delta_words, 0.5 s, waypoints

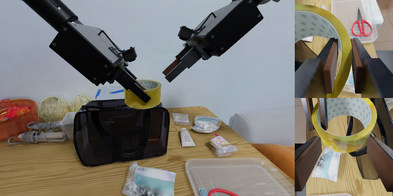R 52 73 318, -70 72 -2, 1 3 100, 44. L -6 111 279, 71 71 2, 2 1 -100, 11. Base. Camera 389, 0 39 92, 100 -1 0

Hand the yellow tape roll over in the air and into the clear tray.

R right 0 tipaway 0 L right 33 down 7 near 37 tipnear 1 cw 2 close 11 B500500500
